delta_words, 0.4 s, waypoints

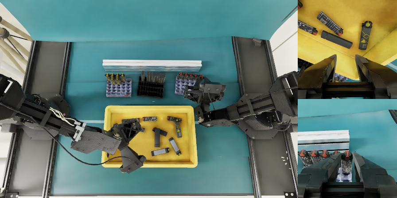R 237 716 307, 9 31 94, 100 -2 -9, 19. L -87 715 89, 3 96 29, -87 17 -47, 31. Camera 806, 1 96 29, 100 -1 0

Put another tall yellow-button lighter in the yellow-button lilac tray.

R right 0 tipaway 0 close 14 L left 6 down 8 near 20 tipaway 1 ccw 1 tipleft 8 open 2
